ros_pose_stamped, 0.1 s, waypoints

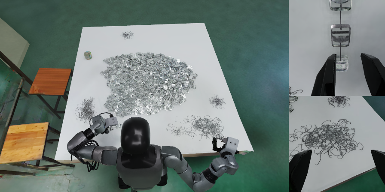R 81 -442 165, 78 -25 -58, -34 -94 -5, 82. L 197 216 32, -1 -10 -99, -95 -32 4, 33. Camera -121 -19 1038, 49 -1 -87, -2 -100 0
right_pose: {position: {x: 0.0814, y: -0.4425, z: 0.1646}, orientation: {x: 0.873, y: -0.166, z: 0.455, w: 0.057}}
right_gripper: {position: 0.0818}
left_pose: {position: {x: 0.1975, y: 0.2160, z: 0.0323}, orientation: {x: 0.813, y: -0.580, z: 0.026, w: 0.044}}
left_gripper: {position: 0.0327}

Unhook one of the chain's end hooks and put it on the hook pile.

right_pose: {position: {x: 0.0813, y: -0.4425, z: 0.1678}, orientation: {x: 0.873, y: -0.159, z: 0.458, w: 0.059}}
left_pose: {position: {x: 0.2031, y: 0.2184, z: 0.0364}, orientation: {x: 0.818, y: -0.574, z: 0.033, w: 0.034}}
left_gripper: {position: 0.0317}
